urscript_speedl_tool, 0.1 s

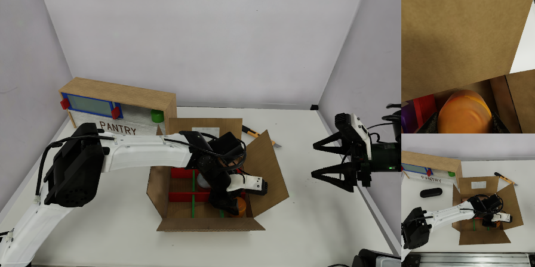R 269 404 367, -85 42 32, -35 0 -94, 85. L 112 613 383, 50 85 -12, -24 0 -97, 52. Camera 678, 1 67 74, 100 -2 0

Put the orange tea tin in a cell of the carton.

speedl(in_tool([0.000, 0.000, 0.000, 0.00, 0.00, 0.00]), a=5) # right
rq_move(24) # right
speedl(in_tool([-0.020, 0.002, 0.023, 0.00, 0.00, 0.00]), a=5) # left
rq_move(159) # left
